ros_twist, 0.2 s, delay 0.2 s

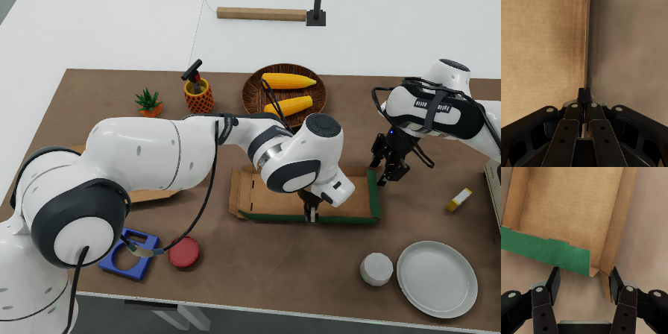R 541 -227 39, -31 29 -91, 94 26 -23, 59. L 410 -42 37, -9 1 -100, -99 -6 9, 3. Camera -4 16 949, 52 10 -85, 10 -99 -6

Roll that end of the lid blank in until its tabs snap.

right_twist: {linear: {x: -0.006, y: 0.020, z: -0.005}, angular: {x: -0.47, y: -0.35, z: -0.34}}
right_gripper: {position: 0.058}
left_twist: {linear: {x: 0.000, y: 0.000, z: 0.000}, angular: {x: 0.00, y: 0.00, z: 0.00}}
left_gripper: {position: 0.000}
